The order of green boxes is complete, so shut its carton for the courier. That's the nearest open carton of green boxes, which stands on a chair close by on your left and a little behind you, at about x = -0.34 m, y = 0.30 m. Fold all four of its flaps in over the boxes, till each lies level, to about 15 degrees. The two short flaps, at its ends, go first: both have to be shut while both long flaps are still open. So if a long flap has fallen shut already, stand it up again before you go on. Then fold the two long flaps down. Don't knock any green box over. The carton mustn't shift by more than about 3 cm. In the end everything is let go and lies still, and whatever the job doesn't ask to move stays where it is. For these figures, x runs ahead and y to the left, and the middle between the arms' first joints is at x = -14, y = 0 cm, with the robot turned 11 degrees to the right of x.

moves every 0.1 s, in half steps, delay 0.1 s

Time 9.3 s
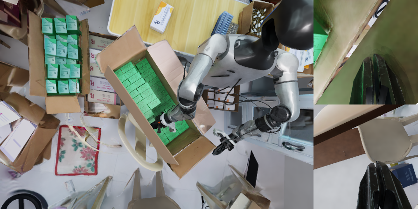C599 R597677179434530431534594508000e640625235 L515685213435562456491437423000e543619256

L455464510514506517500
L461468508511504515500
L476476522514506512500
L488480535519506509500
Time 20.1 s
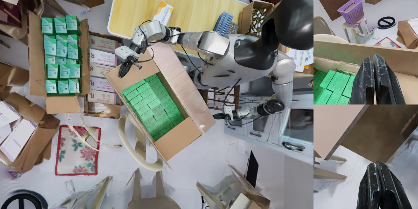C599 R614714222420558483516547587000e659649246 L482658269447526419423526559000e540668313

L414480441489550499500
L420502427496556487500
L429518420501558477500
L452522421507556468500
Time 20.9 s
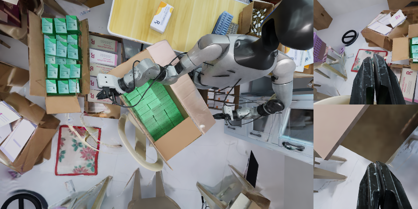C599 R614714222420558483516547587000e659649246 L464660248418547468487540591000e538657270

L551538463519530448500
R482496504502498506500 L556542478519522454500
R464490507503498510500 L560548483519516460500e525474467
R456484506504494513500 L550536493514512470500
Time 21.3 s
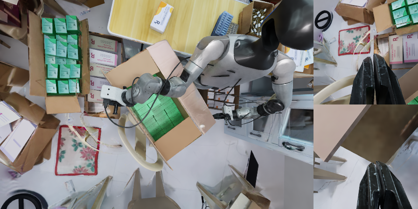C599 R612714223419556483514546588000e659649246 L473671246434574489516529594000e542649259

R454476502503490516500 L544522486508506479500
R463464497502486518500 L544516486506504479500
R471456494502484518500 L549520491508504479500
R480444490500480519500 L552520498510506478500
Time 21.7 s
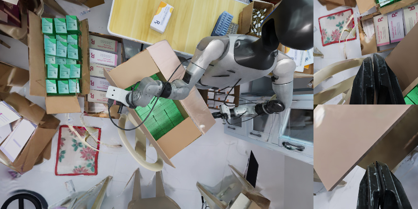C599 R606710223416549480505545589000e659647245 L481678248446584496527521594000e545649257

R479436486500480519500 L553520502510508478500
R471428482498478521500 L552516500509506476500
R464426480496480522500 L552514498509506476500
R458426480496478522500 L550512499507506477500
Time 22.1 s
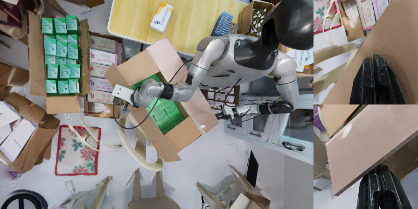C599 R603698220414539467487545588000e661641244 L492687252465593507539508592000e548647255

R453426477494478521500 L548510500507506477500
R443434472496474520500 L540508500506504479500
R436440470498472520500 L535510499505502482500
R430452465503472516500 L528506495503500489500
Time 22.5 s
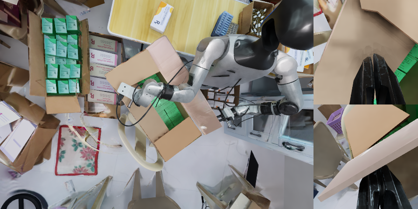C599 R595688216417529452468545583000e659638242 L500693256483598513546496589000e549646254

R426458465507474515500 L518500492503498495500
R431468461512478513500 L502466485
R439474460516482512500 L490434480500498506500
R444484461522486510500 L480414477499498511500
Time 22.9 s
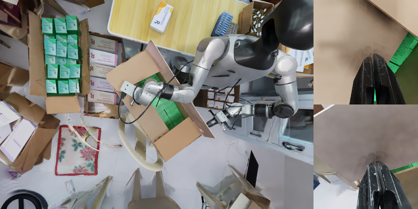C599 R585684210423529443454536581000e652638239 L504693256489598514549493587000e549645253

R446490461523490507500 L479410479498498513500
R451496459527492506500 L480432483500496513500
R451500459527494506500 L483452485500494513500e504462492
R455504458529494506500 L485468486501492510500e505470494
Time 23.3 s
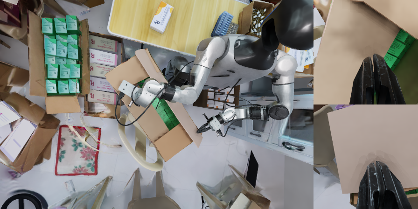C599 R577686204425537445449521583000e646639237 L502685256488598513551495586000e548639252

R453508463529496506500 L489472485501492510500
R460510466526498504500 L488474487501492510500
R462512472524498503500 L488472483499492511500
R471512475519498500500 L489476485499494509500
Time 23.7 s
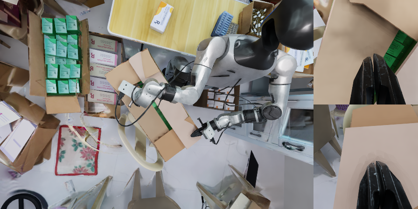C599 R571690199426546450447506584000e640641237 L502683255486598514550495586000e548637252

R473514481515500502500 L493484490500496506500
R481508485511500501500 L496492495
R486504488507500502500 L497496499
R487498493e493512504
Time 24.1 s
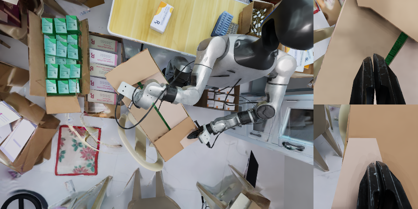C599 R569693197427550454446499584000e636643237 L501681254484598514549496587000e549636251

R489496499e497510503
R497484497499504503500
R500472492499506503500
R502448485496510508500
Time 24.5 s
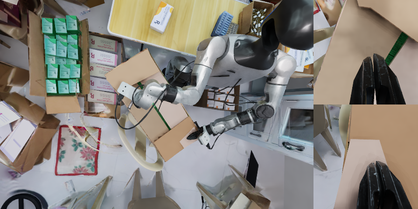C599 R570693195427551454446498584000e636643237 L501681254484598514549496587000e549635251

R500426479493514513500
R500428481492512513500 Le499488498
R495438491493512511500 Le499488498
R489458497494510508500
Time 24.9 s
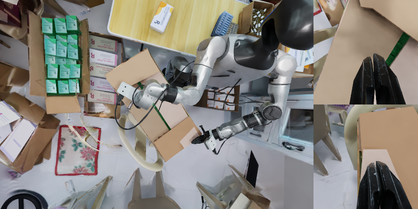C599 R572685192423547457451497587000e640640236 L501681254483598514549496587000e549635251

R487468498495506506500 L501504502
R485476498495504506500
R487478498495502504500
R486478496495502504500
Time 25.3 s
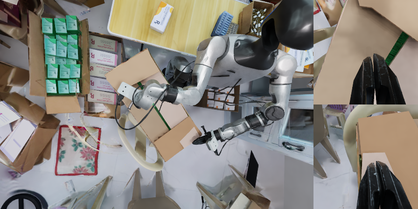C599 R572684192421546458452497588000e641638236 L501681254483598514549496587000e549634251

R487478498495502504500
R489484499
R494490500
R497494499
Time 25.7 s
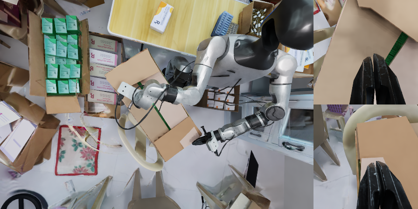C599 R571681192420544458453498588000e640638236 L501681254483598514549496587000e549634251

R497496499
hold
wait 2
R508484506499504503540 L497480499496502501540
R516468510495508504540 L493462498492506502540
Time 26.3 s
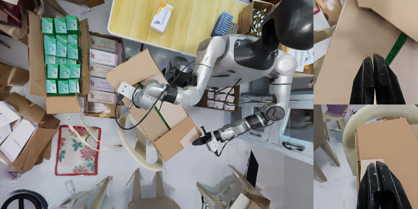C599 R571680192420543459453498588010e642636236 L501681254483598513549497587010e549632251

R527438521494514506540 L489432497487510504540
R532420530492518509540 L488414502483512505540
R525430534496516508538 L492422502485510507539
R518444530498514507524 L495440506491508505524
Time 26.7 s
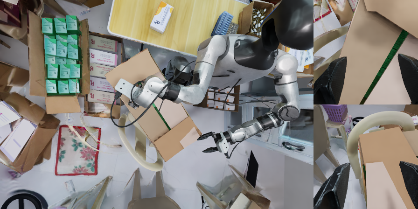C599 R578668194416538462459502591074e649631236 L498667253481598503555508583074e548625252

R508472518501508504508 L499470504497504503508
R506488506 L499486503
L499496503
hold
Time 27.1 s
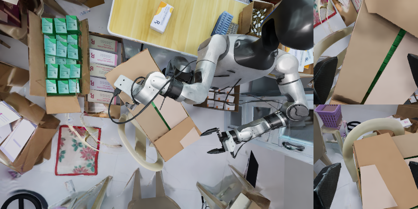C599 R578664197414537465463501593081e653627237 L498664253480598502556509582081e548621252

hold
hold
hold
hold
hold
